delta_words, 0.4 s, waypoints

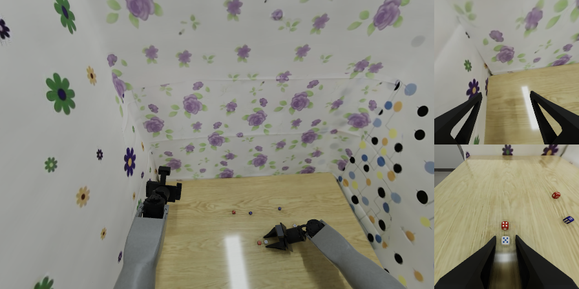R 218 916 279, -84 54 -5, -6 0 100, 35. L -216 722 448, -6 60 79, 99 14 -3, 89. Base. Camera 930, 0 73 69, 100 0 0

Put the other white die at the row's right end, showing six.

R right 2 up 23 away 1 tipaway 0 open 1 B500500500
